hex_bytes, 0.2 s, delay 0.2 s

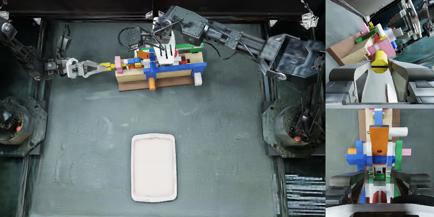R 2 860 398, -16 99 -3, -10 1 99, 40. L -186 902 373, 99 0 11, 5 -88 -47, 25. Camera 993, 1 97 25, 100 -1 0

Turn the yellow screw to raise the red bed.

800800800800800800FFF7FE7FB800806811BF3FFF
